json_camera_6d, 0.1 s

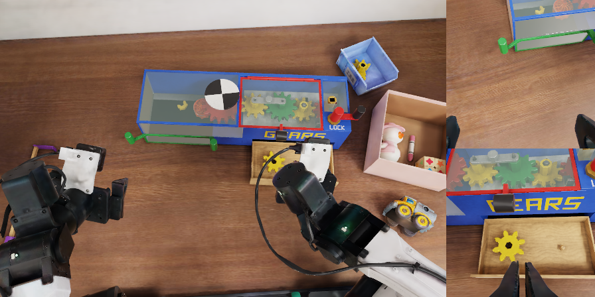R 151 37 758, -2 -46 89, 100 7 5, 7. L -228 59 702, 16 -36 92, 98 18 -10, 85. Camera 885, -1 -37 -93
{"right": {"position": [0.151, 0.037, 0.758], "rotation": [0.087, -0.887, -0.453, 0.996, 0.070, 0.053], "gripper": 0.007}, "left": {"position": [-0.228, 0.059, 0.702], "rotation": [0.132, -0.915, -0.381, 0.979, 0.181, -0.095], "gripper": 0.085}}

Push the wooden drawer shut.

{"right": {"position": [0.154, 0.073, 0.794], "rotation": [0.113, -0.912, -0.395, 0.992, 0.083, 0.092], "gripper": 0.006}, "left": {"position": [-0.228, 0.059, 0.702], "rotation": [0.133, -0.914, -0.383, 0.979, 0.181, -0.093], "gripper": 0.085}}
